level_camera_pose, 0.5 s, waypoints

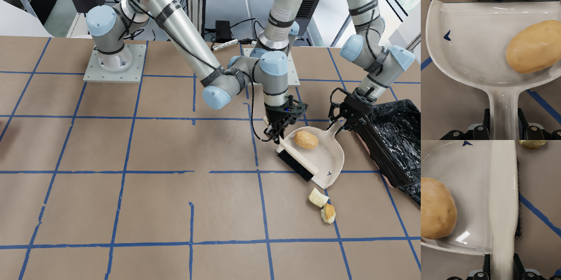R 301 723 434, 30 91 -29, -69 0 -73, 27. L 526 724 485, -28 92 -29, -73 0 69, 31. Camera 792, 5 86 50, 100 -6 0
R575681359530591471431500427027 L632681371472592471427500569031

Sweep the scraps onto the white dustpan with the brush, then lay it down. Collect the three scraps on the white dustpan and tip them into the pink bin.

R568667348531591471432500427000 L633670372467588464427500568000
